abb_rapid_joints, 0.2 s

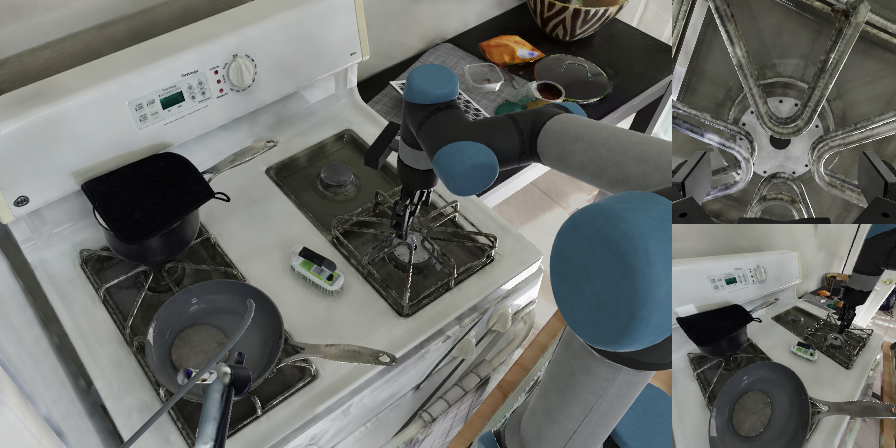R joints -200 -88 118 -119 -90 -44, 471 -28 76, -1 0 -100, 40 -91 0, 85. Camera -31 521 921, 52 -39 -76, -60 -80 1
MoveAbsJ [-199.8,-88.2,117.5,-118.9,-90.1,-43.6], vmax, fine, tool0;
g_MoveTo 84.7;

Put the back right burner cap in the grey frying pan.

MoveAbsJ [-197.3,-81.3,105.6,-114.4,-90.3,-40.5], vmax, fine, tool0;
g_MoveTo 84.8;
